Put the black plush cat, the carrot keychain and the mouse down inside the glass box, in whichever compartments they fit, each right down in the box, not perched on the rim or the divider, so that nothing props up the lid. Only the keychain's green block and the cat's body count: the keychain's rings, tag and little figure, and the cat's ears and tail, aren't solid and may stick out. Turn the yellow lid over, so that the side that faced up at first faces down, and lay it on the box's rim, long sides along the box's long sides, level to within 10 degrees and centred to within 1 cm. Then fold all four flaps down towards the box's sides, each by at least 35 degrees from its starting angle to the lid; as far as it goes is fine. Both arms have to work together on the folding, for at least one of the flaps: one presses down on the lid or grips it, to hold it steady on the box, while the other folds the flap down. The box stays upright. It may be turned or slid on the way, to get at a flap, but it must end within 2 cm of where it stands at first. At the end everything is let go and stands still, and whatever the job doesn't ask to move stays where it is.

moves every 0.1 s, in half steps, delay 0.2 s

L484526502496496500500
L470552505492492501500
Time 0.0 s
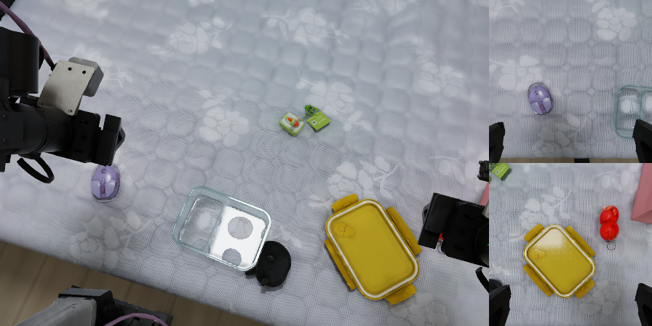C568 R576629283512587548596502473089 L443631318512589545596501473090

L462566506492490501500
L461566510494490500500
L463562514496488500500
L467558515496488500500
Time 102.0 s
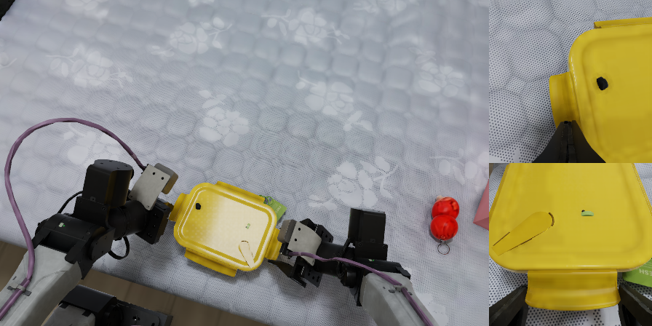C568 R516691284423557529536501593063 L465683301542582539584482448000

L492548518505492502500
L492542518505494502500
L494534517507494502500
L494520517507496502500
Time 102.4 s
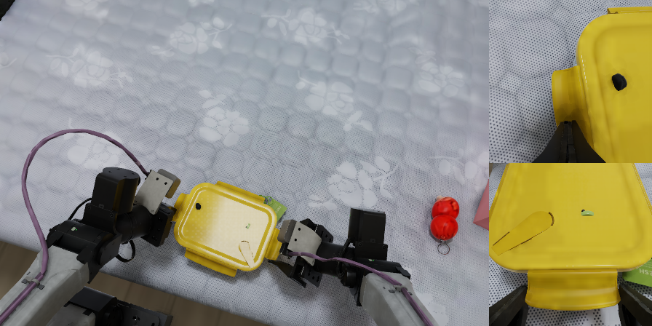C568 R516691284423557529536501593063 L465691302541582540585482450000

L494510513505496502500
L495504510
L498506505
L504506500
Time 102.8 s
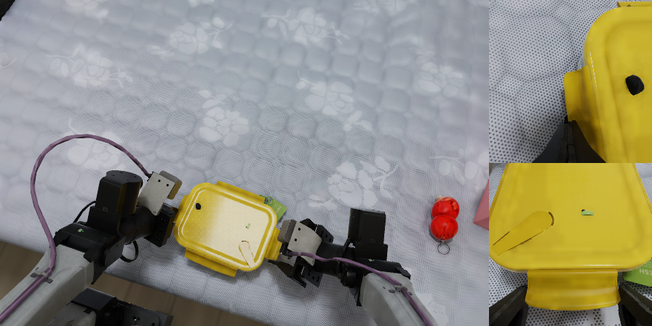C568 R516691284423557529536501593063 L465693303542581542585482450000

L511506496
L509504496
L507504497499494503500
L506502500501492502500
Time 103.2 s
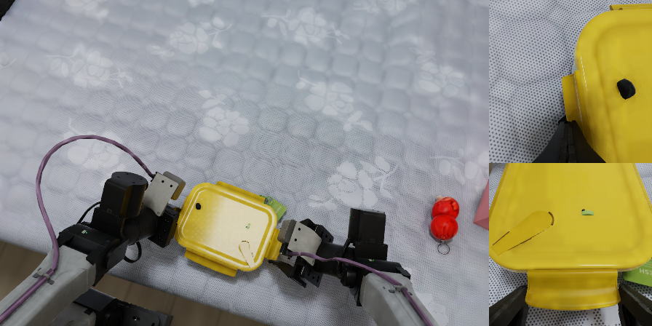C568 R516691284423557529536501593063 L467693303542581542584483449000

L510502498
L509500496
L506500498
R498496501 L502500499
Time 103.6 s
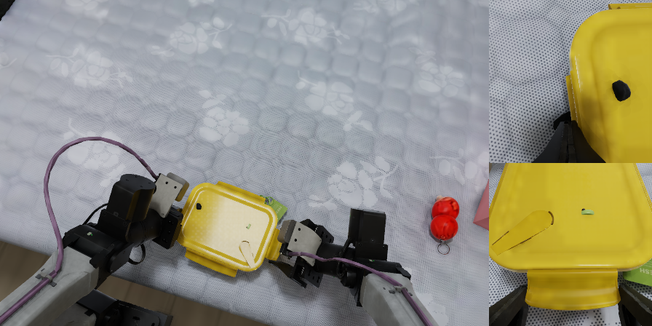C568 R517691284424558529536501593063 L468694302539581544586485451000

R498496501
R499496503
R498496501 L504500499
R498496501 L504500499
R498496501 L506500498
R498496501 L504500499
R498496501 L504500499
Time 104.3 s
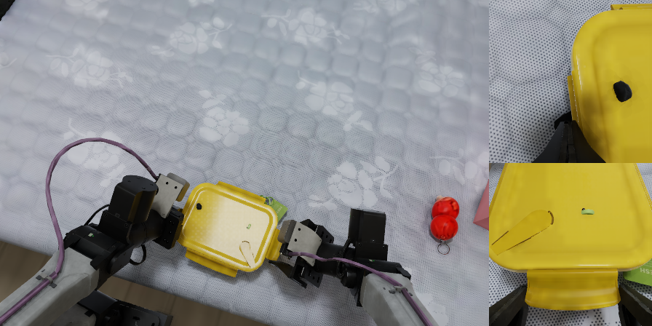C568 R517691284424558529536501593063 L468694302538581544587486452000

R496496501 L504500499
R498496501 L504500499
R498496501 L504500499
R499496503 L504500499
